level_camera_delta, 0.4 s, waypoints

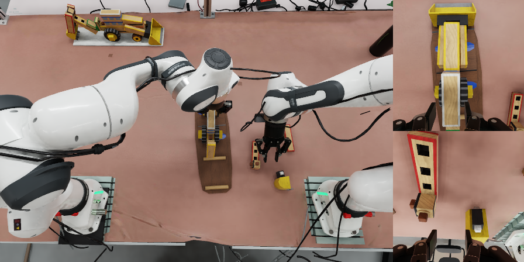R 281 964 194, 1 70 -72, 100 2 4, 44. L 37 848 350, 0 100 -1, 100 0 -2, 44. Camera 1057, -2 95 31, 100 3 0

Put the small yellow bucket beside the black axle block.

R533502493503488498499 L500500500500500500501
